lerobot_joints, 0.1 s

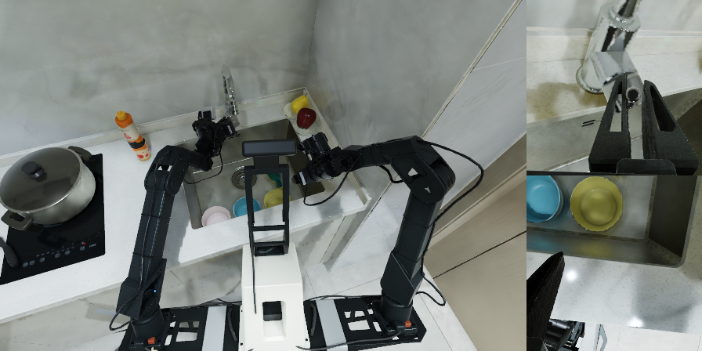R joints 41 86 -63 13 -25 6, 355 -148 330, 44 16 -88, 33 -94 0, 100. L joints -21 126 -96 -47 6 -9, 634 131 316, 94 -25 -22, -17 -93 32, 9. Camera -157 27 1131, 54 -3 -84, -6 -100 0
{"right_j1.pos": 41.0, "right_j2.pos": 85.9, "right_j3.pos": -63.0, "right_j4.pos": 12.6, "right_j5.pos": -24.8, "right_j6.pos": 6.4, "right_grip.pos": 99, "left_j1.pos": -21.3, "left_j2.pos": 125.9, "left_j3.pos": -95.8, "left_j4.pos": -47.2, "left_j5.pos": 6.5, "left_j6.pos": -8.7, "left_grip.pos": 9}

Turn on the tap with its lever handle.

{"right_j1.pos": 41.0, "right_j2.pos": 85.9, "right_j3.pos": -63.0, "right_j4.pos": 12.6, "right_j5.pos": -24.8, "right_j6.pos": 6.4, "right_grip.pos": 100, "left_j1.pos": -21.3, "left_j2.pos": 125.8, "left_j3.pos": -95.5, "left_j4.pos": -46.8, "left_j5.pos": 6.3, "left_j6.pos": -8.5, "left_grip.pos": 0}
